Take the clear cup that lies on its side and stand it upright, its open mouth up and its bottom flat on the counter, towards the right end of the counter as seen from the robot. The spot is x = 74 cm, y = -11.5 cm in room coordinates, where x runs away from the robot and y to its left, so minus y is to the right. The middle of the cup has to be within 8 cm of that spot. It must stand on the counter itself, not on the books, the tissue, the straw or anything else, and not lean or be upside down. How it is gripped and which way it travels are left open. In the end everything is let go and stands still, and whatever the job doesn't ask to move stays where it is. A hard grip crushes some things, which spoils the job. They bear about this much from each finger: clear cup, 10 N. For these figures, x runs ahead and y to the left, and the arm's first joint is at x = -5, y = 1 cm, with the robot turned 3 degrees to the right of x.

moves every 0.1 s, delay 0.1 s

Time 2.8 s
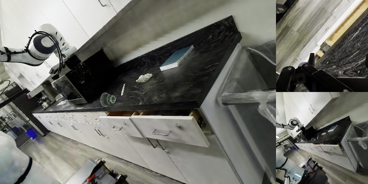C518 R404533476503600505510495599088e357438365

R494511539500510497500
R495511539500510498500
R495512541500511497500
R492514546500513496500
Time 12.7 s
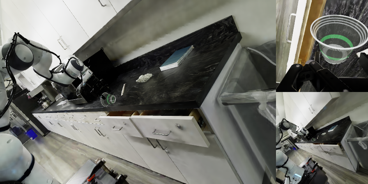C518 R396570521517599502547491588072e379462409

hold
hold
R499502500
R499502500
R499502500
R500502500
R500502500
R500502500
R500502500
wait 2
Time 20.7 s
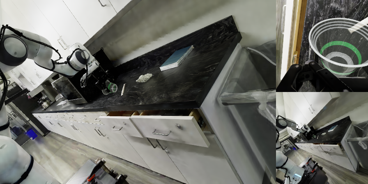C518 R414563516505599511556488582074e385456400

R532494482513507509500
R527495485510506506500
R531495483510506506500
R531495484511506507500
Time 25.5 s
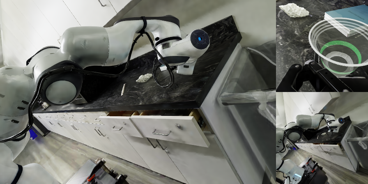C518 R517572476476538589596499527074e436497367

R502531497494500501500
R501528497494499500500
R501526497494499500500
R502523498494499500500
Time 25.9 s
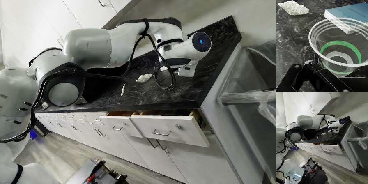C518 R517575476476538589596499527074e436499367

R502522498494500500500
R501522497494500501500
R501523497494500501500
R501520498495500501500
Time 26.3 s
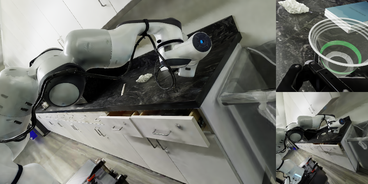C518 R517576476476540589596498527074e436499368

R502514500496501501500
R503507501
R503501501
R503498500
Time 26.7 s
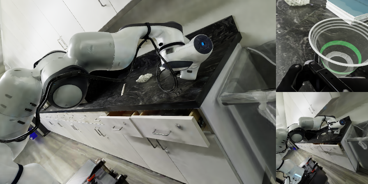C518 R517581475475543587596500527074e437501369

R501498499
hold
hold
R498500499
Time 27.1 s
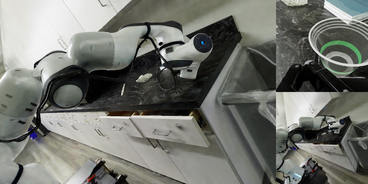C518 R518581476476543587596500527074e437501369

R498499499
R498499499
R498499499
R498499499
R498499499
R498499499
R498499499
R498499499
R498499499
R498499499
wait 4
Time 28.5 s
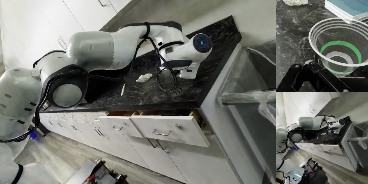C518 R517580475476543587596501527074e437501369

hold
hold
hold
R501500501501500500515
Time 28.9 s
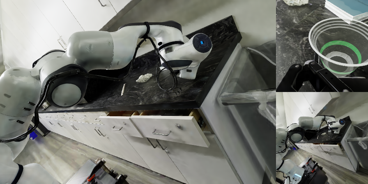C518 R517580475476543587596501527074e437501369

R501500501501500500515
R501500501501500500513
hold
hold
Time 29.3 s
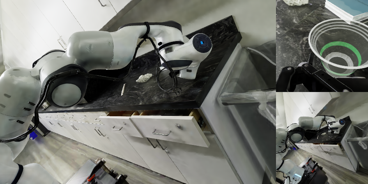C518 R517580475476543587596501527089e437500369

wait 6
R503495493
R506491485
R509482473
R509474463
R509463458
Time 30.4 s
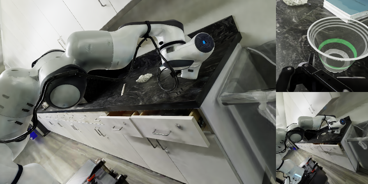C518 R520578470477542588597500526089e437499366

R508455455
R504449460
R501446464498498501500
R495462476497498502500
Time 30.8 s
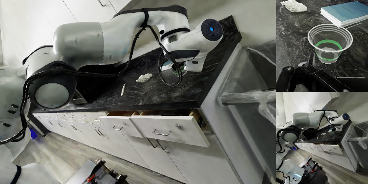C518 R525566459477540589597498526089e436495360

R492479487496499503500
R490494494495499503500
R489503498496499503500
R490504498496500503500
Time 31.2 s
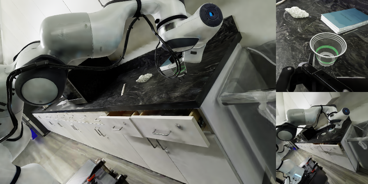C518 R525558455477540589596497527089e435490358

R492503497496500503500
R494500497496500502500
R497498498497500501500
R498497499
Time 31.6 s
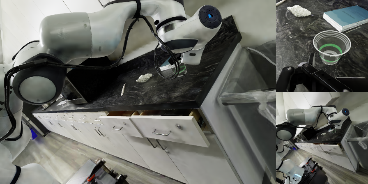C518 R524559455476542588596500527089e434489358

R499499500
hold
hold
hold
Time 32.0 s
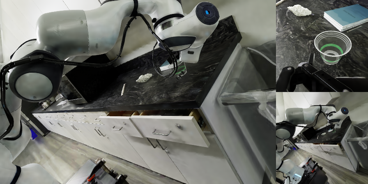C518 R523559454476543587596500527089e434488359

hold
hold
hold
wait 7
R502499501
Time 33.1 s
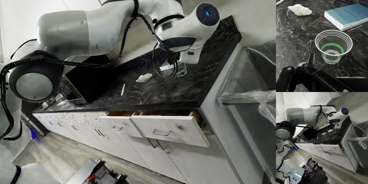C518 R523559454475543587596501527089e434488359

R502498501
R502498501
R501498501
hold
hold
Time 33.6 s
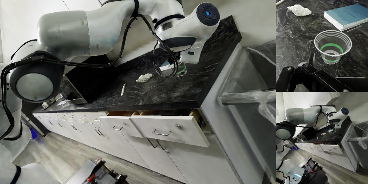C518 R523559455476543587596500527089e434488359

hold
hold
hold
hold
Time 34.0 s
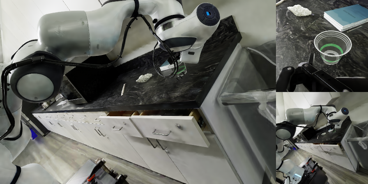C518 R523559455476543587596500527089e434488359

hold
hold
hold
hold
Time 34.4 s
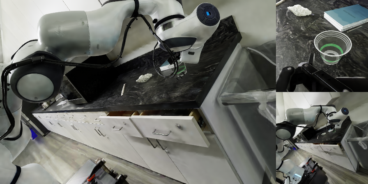C518 R523559455476543587596500527089e434488359

hold
hold
hold
hold
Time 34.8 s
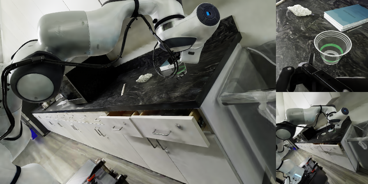C518 R523559455476543587596500527089e434488359

done
